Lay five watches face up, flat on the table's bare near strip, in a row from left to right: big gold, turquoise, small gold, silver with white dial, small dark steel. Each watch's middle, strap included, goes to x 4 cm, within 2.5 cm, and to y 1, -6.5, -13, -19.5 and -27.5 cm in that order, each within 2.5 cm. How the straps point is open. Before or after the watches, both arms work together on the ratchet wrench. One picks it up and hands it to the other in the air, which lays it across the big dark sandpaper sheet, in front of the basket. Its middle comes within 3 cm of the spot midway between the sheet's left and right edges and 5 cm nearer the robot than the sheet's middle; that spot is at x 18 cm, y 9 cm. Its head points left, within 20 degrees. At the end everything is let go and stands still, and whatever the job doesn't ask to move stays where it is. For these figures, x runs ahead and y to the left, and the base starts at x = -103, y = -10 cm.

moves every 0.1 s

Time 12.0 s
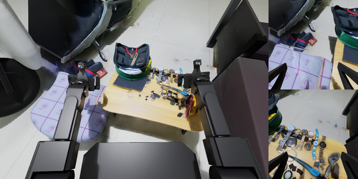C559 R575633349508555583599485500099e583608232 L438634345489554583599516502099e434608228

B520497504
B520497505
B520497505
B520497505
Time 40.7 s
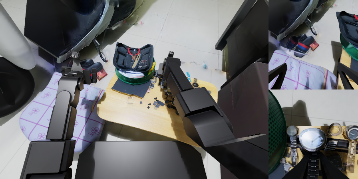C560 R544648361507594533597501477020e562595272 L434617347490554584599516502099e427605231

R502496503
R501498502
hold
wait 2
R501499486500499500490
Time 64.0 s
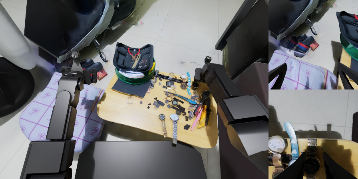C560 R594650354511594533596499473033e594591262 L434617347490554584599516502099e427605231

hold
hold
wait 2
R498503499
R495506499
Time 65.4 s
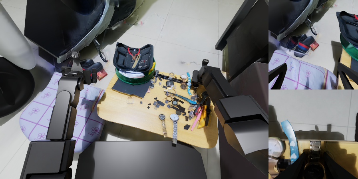C560 R593655355510593534596499473033e592591263 L434617347490554584599516502099e427605231

R499505498
R499505497
R499505497
R499505497
R499505497
R499505497
R499505497
R499505497499500500467
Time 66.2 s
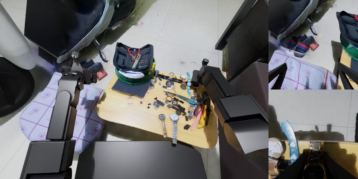C560 R593655355510593534596499473033e592591263 L434617347490554584599516502099e427605231

R499505497499501500467
R502505496499501500482
R502505496499500500482
R502504496499500500482
R503500496
R502495496
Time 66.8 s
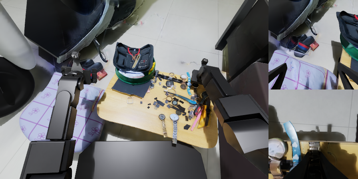C560 R592655355510594534596500473019e591591264 L434617347490554584599516502099e427605231

R502488497
R501483499
R500477502
R504472504503499499490
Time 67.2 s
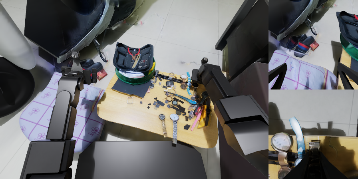C560 R590652354508595531596501472019e592591263 L434617347490554584599516502099e427605231

R505479504503499498490
R506488503503500498490
R503495500
R503496500
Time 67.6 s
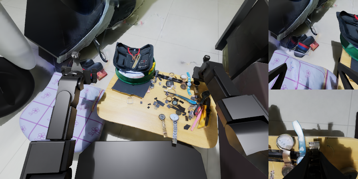C560 R590648354508594532596501472019e593591262 L434617347490554584599516502099e427605231

R503495500
R503495500
R503496501
R503498501
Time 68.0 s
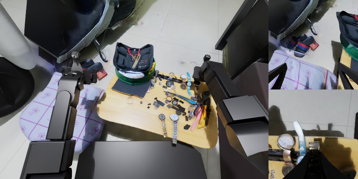C560 R591648354509594533596501473019e593591262 L434617347490554584599516502099e427605231

R502499500
hold
hold
hold
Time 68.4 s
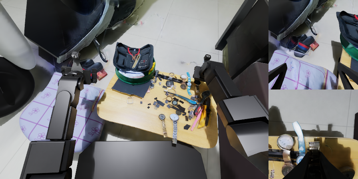C560 R591647355509594534596501473019e593591262 L434617347490554584599516502099e427605231

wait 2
R487501493500498500490
R473500487500495500490
R474501490500495501490
R473500491501495501490
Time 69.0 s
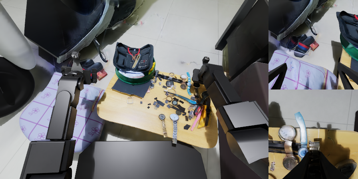C560 R588647350509594533597499475019e593594257 L434617347490554584599516502099e427605231

R464498490501494501490
R454500486500492501490
R451503484500492502490
R454500485501492502490
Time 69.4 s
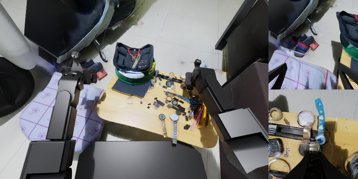C560 R577647345507594534598499481019e591596253 L434617347490554584599516502099e427605231

R457498485501492501490
R457499485501493501490
R455499485500493502490
R455499484500492502490
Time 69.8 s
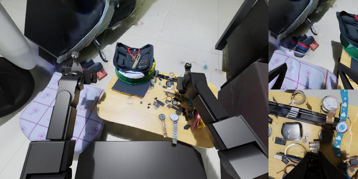C560 R562646338504594534600499491019e586600248 L434617347490554584599516502099e427605231

R456499484501492501490
R457499483500493502490
R455500483500493502490
R456499484501493501490
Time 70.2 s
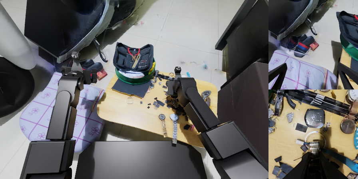C560 R549646331502594535600498499019e582602245 L434617347490554584599516502099e427605231

R455499483500492502490
R456499483500492502490
R457499483500493502490
R456499482500493502490
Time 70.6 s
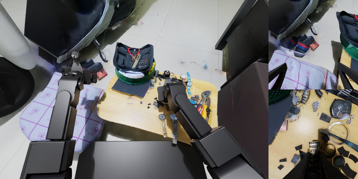C560 R536646325499594535600498507019e577605242 L434617347490554584599516502099e427605231

R456499482500493502490
R456499482499493502490
R457498482500493502490
R457498482500493502490
